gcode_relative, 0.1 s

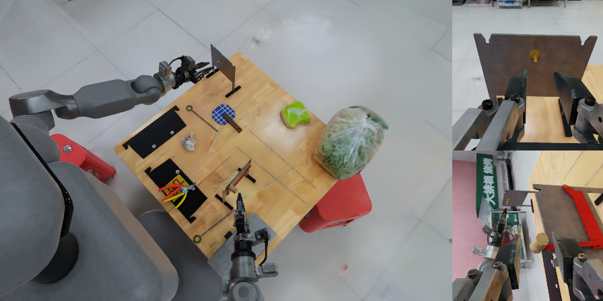R 335 -68 233, 64 71 -28, -5 -33 -94, 35. L 641 426 183, 95 -5 -30, -6 -100 0, 27. Camera 171 -177 1111, 26 28 -93, 73 -68 0

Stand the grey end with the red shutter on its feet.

T1 G91 G1 X3.9 Y0.1 Z3.2 A-3.8 B0.5 C1.1 S36.0
T2 G91 G1 X0.0 Y0.0 Z0.0 A0.0 B0.0 C0.0 S28.6
